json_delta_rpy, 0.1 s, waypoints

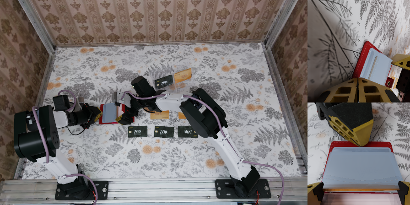R 336 185 25, -4 85 -52, 100 5 1, 84. L 330 274 14, 51 -60 -62, 39 -48 79, 0. Camera -162 -1 947, 50 3 -86, 0 -100 -3

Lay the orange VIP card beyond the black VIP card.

{"right": {"position": {"x": -0.6, "y": -20.6, "z": 1.5}, "rotation": {"roll": -3.8, "pitch": 0.0, "yaw": 0.6}, "grip": 0.84}, "left": {"position": {"x": -3.8, "y": 0.1, "z": -6.8}, "rotation": {"roll": 1.4, "pitch": 1.6, "yaw": -0.5}}}
